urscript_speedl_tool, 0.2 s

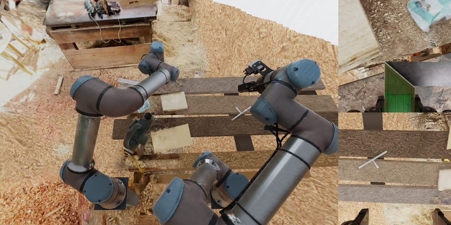R 364 622 469, 1 87 49, -100 3 -4, 87. L -61 988 802, 0 100 -1, -97 0 25, 42. Camera 1066, 1 87 49, 100 -1 0

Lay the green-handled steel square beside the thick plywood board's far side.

speedl(in_tool([0.000, 0.000, 0.000, 0.00, 0.00, 0.00]), a=5) # right
rq_move(0) # right
speedl(in_tool([-0.026, -0.019, -0.007, 0.00, -0.01, 1.02]), a=5) # left
rq_move(250) # left
